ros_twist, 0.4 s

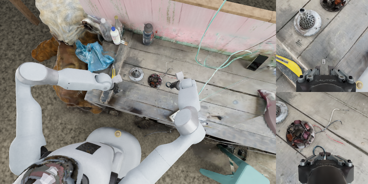R 641 -314 47, 26 22 -94, 60 -80 -1, 7. L 476 54 67, 14 -15 -98, -74 -67 0, 24. Camera 240 -172 1246, 21 7 -97, 30 -95 0

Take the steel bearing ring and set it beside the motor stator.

right_twist: {linear: {x: 0.021, y: -0.024, z: -0.039}, angular: {x: 0.00, y: 0.00, z: 0.00}}
right_gripper: {position: 0.000}
left_twist: {linear: {x: -0.001, y: 0.001, z: 0.000}, angular: {x: 0.00, y: 0.00, z: 0.00}}
left_gripper: {position: 0.024}
